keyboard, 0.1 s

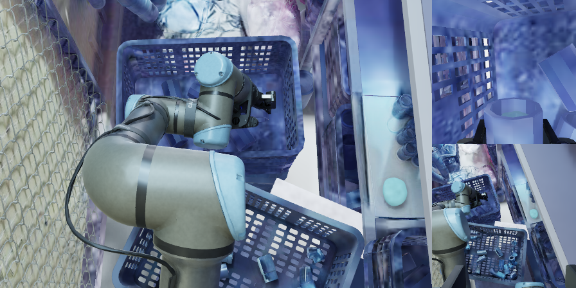R 135 378 -53, 14 89 44, 96 -2 -27, 88. L 110 1308 445, 37 93 0, -93 37 2, 49. Camera 1205, 0 97 26, 100 0 0

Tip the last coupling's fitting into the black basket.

L> a5 r25 s11 q4 x40
